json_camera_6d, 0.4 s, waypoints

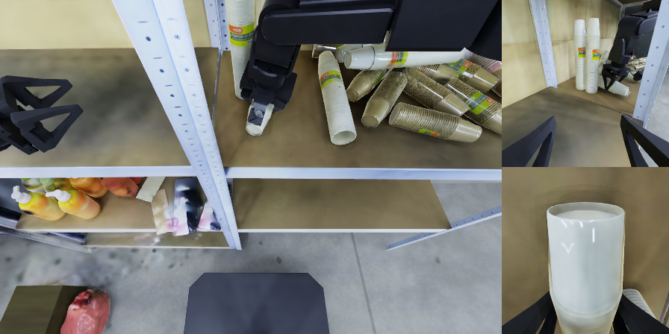R 28 -143 518, -8 32 94, -96 -29 2, 48. L -301 -114 367, 82 -50 27, 57 72 -40, 67. Base. Camera 406, 0 -49 -87
{"right": {"position": [0.028, -0.143, 0.518], "rotation": [-0.283, 0.900, -0.332, -0.956, -0.293, 0.020], "gripper": 0.048}, "left": {"position": [-0.301, -0.114, 0.367], "rotation": [-0.005, -0.487, -0.873, 0.569, 0.716, -0.403], "gripper": 0.067}, "base": [0.000, 0.000, 0.000]}

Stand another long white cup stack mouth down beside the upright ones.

{"right": {"position": [0.034, -0.177, 0.460], "rotation": [-0.434, 0.758, -0.487, -0.848, -0.526, -0.061], "gripper": 0.037}, "left": {"position": [-0.301, -0.114, 0.367], "rotation": [-0.006, -0.489, -0.872, 0.570, 0.715, -0.405], "gripper": 0.068}, "base": [0.000, 0.000, 0.001]}
